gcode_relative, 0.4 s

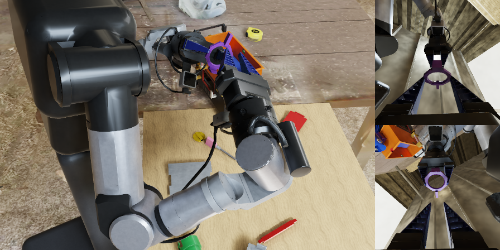R 289 -173 417, 32 94 6, -85 26 45, 34. L 289 -116 379, -8 -91 40, 85 -27 -45, 64. Camera -108 -718 895, 32 61 -73, 89 -46 0

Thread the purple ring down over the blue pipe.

T1 G91 G1 X0.2 Y0.0 Z-0.3 A0.0 B0.0 C0.0 S34.2
T2 G91 G1 X18.6 Y6.5 Z-2.5 A10.8 B-4.3 C-1.9 S22.6
